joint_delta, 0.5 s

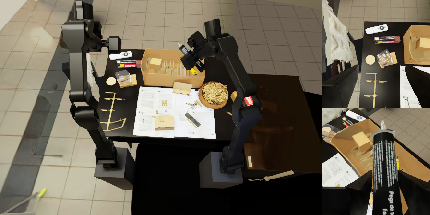R joints 18 109 114 -56 -17 -23, 454 -79 250, 48 45 -75, 72 -70 4, 31. L joints 5 102 131 -86 1 3, 392 303 334, 55 2 -84, 3 -100 0, 67. Camera -180 35 934, 46 1 -89, 4 -100 1

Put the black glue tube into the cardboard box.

R543747694572533556492 L500500500500500500499
